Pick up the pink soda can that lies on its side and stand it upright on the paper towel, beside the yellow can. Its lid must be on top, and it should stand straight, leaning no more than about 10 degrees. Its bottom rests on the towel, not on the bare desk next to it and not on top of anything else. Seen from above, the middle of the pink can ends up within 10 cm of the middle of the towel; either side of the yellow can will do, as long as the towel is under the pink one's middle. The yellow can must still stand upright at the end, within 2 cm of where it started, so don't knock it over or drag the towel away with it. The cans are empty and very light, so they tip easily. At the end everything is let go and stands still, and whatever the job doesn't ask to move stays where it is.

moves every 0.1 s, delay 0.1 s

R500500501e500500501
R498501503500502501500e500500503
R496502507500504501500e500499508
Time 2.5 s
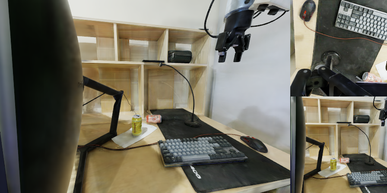C510 R589482354504599513405508470088e603410225

R494503513501508502500e499499513
R490505520501511503500e499498519
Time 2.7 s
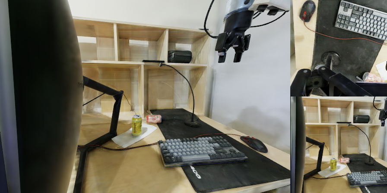C510 R589483354504599513404508472088e603410226

R487506526501514504500e498498526
R484507532501516504500e497498532
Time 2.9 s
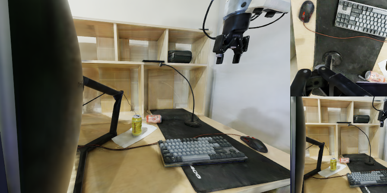C510 R588484355504599513403507477088e603410228

R481508538501518505500e495499538
R478510542501521506500e493500542
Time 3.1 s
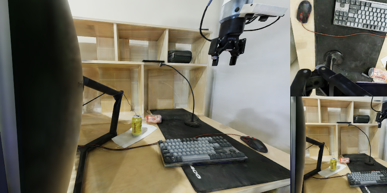C510 R586485359503599514401506484088e603410231

R476512545501523506500e491501546
R475515548501525506500e489503549
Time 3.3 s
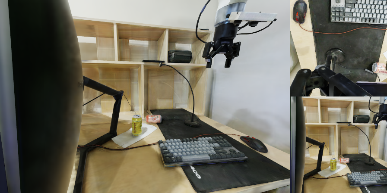C510 R584487362503599514400504491088e602410234

R473518551502527506500e486505551
R471521553502529506500e483508553
